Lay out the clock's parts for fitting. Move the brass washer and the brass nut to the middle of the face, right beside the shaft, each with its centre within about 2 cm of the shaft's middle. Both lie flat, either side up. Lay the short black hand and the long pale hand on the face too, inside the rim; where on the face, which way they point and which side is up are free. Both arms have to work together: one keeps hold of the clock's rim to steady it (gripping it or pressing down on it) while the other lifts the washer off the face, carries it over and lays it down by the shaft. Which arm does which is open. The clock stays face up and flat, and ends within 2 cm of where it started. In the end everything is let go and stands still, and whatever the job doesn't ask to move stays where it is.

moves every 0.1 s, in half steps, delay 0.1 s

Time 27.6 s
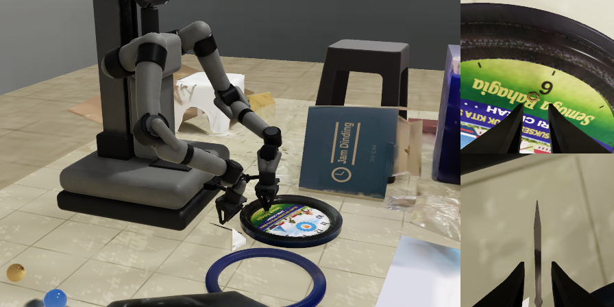C521 R497721667473594520559500581025e446624626 L535717684503600498533501594023e500633756

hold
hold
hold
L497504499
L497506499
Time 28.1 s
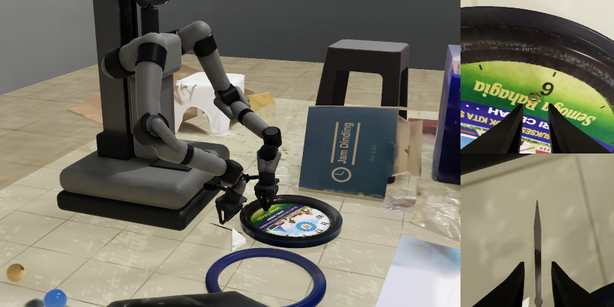C521 R497721667473594520559500581025e446624626 L535718684503600499535500594023e500633756

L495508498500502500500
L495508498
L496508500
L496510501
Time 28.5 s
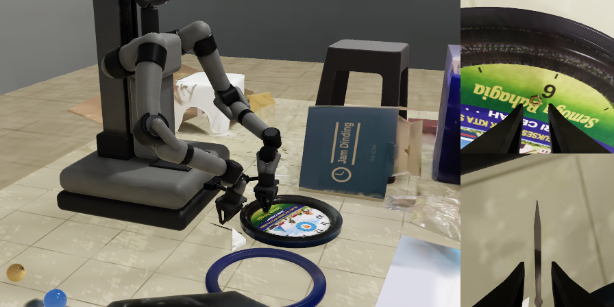C521 R497721667473594520559500581025e446624626 L535719684503600499536500593023e500633755

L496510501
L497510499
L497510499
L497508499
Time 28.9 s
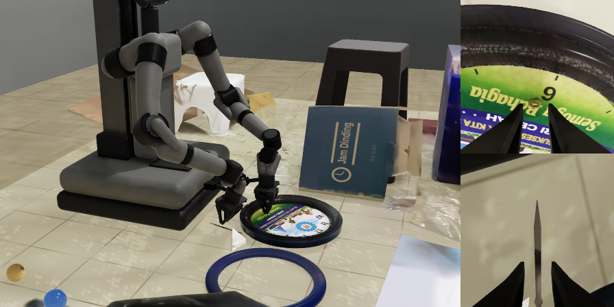C521 R497721667473594520559500581025e446624626 L535720684504600499536500593023e500634754

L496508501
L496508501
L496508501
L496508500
